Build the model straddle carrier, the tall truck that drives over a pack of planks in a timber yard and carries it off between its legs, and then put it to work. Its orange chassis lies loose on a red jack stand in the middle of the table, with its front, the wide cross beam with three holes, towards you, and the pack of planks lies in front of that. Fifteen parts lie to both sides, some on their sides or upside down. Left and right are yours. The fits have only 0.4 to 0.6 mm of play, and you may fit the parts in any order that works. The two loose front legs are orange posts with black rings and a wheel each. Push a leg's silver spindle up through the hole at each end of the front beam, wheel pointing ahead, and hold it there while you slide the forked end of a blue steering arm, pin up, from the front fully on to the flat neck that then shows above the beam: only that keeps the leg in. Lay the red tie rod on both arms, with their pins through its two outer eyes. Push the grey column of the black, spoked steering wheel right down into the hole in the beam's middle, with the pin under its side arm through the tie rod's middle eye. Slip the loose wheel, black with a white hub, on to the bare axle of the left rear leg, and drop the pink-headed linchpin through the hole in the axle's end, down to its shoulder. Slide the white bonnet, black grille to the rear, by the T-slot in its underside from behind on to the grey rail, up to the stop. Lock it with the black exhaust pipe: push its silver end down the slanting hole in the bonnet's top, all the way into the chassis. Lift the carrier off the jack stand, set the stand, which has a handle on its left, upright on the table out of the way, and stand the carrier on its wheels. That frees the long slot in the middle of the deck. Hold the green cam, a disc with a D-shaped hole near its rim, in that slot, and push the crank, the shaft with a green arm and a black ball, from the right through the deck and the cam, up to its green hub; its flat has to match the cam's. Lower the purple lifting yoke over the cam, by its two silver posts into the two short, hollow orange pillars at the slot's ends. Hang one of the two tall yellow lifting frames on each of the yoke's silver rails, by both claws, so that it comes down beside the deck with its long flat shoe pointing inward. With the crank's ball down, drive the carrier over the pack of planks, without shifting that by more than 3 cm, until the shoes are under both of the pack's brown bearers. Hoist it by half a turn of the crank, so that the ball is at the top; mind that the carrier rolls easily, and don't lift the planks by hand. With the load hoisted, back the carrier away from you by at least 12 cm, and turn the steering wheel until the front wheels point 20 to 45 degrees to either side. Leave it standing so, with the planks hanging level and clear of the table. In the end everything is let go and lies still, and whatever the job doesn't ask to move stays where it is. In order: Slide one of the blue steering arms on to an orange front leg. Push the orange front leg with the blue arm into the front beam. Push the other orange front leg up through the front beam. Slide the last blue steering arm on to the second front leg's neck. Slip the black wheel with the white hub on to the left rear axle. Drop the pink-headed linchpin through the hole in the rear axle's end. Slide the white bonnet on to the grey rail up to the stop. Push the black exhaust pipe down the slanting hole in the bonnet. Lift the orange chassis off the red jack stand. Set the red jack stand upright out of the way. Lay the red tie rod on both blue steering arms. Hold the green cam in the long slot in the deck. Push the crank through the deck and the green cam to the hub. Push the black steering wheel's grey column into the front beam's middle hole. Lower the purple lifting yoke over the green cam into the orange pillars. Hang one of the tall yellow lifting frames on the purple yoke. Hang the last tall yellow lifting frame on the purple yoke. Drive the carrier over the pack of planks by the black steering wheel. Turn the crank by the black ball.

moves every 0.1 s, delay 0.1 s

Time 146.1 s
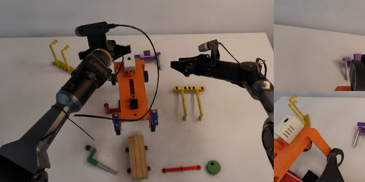C557 R531664383419535548559550563050 L479641384507552585599484502011

R499486500503498503500 L522494510508507502490
R499487500502499503500 L520496509507506502490
R499490500502499502500 L516496507506505501491
R500493500 L514497506505504501490
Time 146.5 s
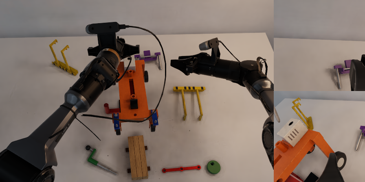C557 R531662383418533547557550565050 L485641386511546588599487494011

R500495500 L512497506504504501491
R500497500 L512497505504504501491
L512497505504504501491
L513498505504504501491
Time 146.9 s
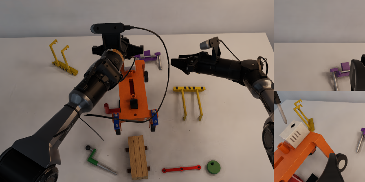C557 R531661383418532547557550565050 L488641387514544589599489490011

L512497505504504501491
L509497504503503500491
L506497503502502500491
L504496502
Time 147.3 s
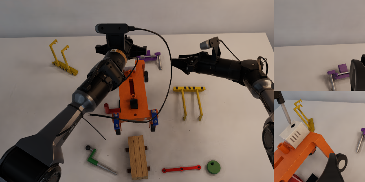C557 R531661383418532547557550565050 L491641388515542589599491487011

L503497502
L503497501
L503497501
L503498501
L502498501
hold
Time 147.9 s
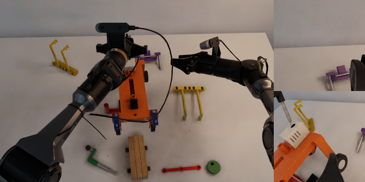C557 R531660383418532547557550566050 L492640389516541590599490487011

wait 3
L500501500
L500502501499501500491
L500504500
L500505499
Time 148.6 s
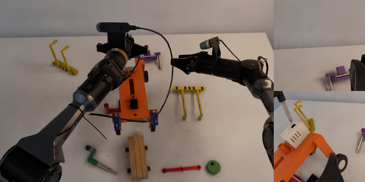C557 R531660383418532547557550566050 L492640389517541590599491485011

L499506499
L498507499
L498507498
L497506498
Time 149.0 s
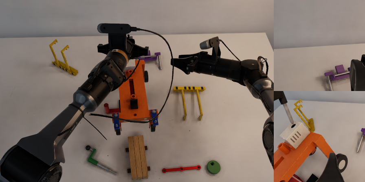C557 R531660383418532547557550566050 L493642389518541589598491485011

L498505498
L498504498
L498502498
L498502498
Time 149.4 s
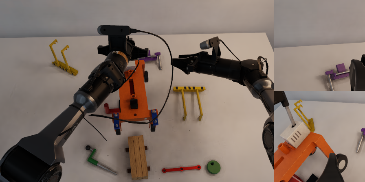C557 R531660383418532547557550566050 L492643389517541589598492485011

L498502498
L498502498
L498502498
L499501498
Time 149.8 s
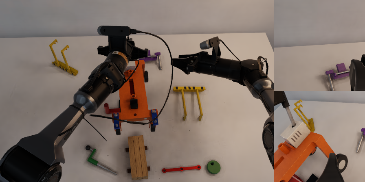C557 R531660383418532547557550566050 L492643388517542589598492485011

hold
L499497500
L499496500
L499496500
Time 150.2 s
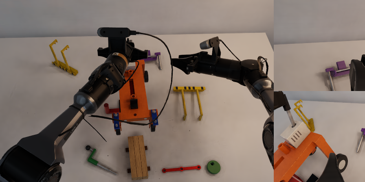C557 R531660383418532547557550566050 L492645388517542589598491485011

L499496500
L499497500
L500497500
hold
hold
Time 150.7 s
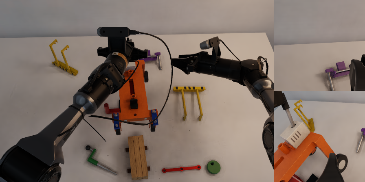C557 R531660383418532547557550566050 L492644388517542589598491485011

hold
L500502499500500500509
L500506498
L500509497
L501512496
L501514496
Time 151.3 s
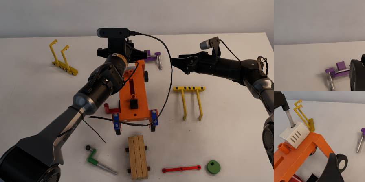C557 R531660383418532547557550566050 L492645388517542589598491485011

L501514496
L501510497
L501510497
L501510496
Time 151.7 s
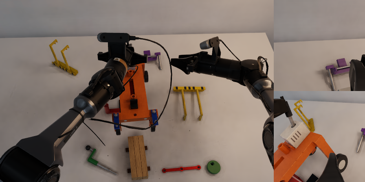C557 R531660383418532547557550566050 L492648387517541589598490485011

L501510497
L501510497
L501511496
L500511496
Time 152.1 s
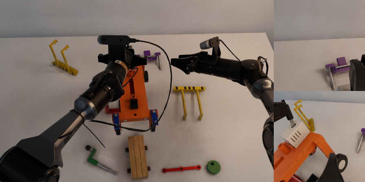C557 R531660383418532547557550566050 L492649386518541590598490485011

L500510497
L500508498
L500506499
L500505499
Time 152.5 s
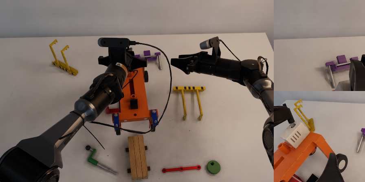C557 R531660383418532547557550566050 L492651385518541589598490485011

L500504499
L500503499
L500503500
hold
